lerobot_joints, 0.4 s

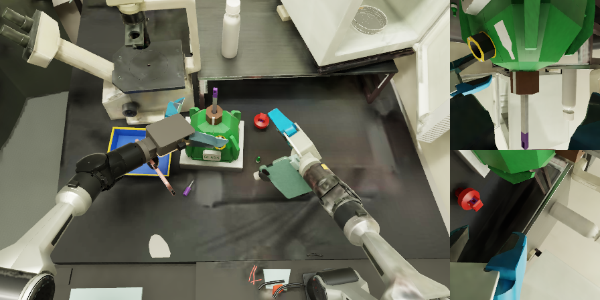R joints 4 69 -27 -42 -19 56, 416 -221 159, 90 23 -36, 20 52 83, 56. L joints -13 91 -55 80 -38 -103, 420 -24 191, 54 -79 -29, 83 56 1, 50. Camera -2 10 846, 45 -10 -89, -12 -99 5
{"right_j1.pos": 3.6, "right_j2.pos": 69.2, "right_j3.pos": -27.0, "right_j4.pos": -41.9, "right_j5.pos": -19.3, "right_j6.pos": 56.5, "right_grip.pos": 42, "left_j1.pos": -12.8, "left_j2.pos": 91.3, "left_j3.pos": -55.2, "left_j4.pos": 80.0, "left_j5.pos": -37.5, "left_j6.pos": -103.3, "left_grip.pos": 38}

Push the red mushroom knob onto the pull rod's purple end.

{"right_j1.pos": -1.5, "right_j2.pos": 75.7, "right_j3.pos": -31.0, "right_j4.pos": -46.7, "right_j5.pos": -28.3, "right_j6.pos": 98.2, "right_grip.pos": 43, "left_j1.pos": -12.8, "left_j2.pos": 91.3, "left_j3.pos": -55.2, "left_j4.pos": 80.0, "left_j5.pos": -37.5, "left_j6.pos": -103.3, "left_grip.pos": 38}
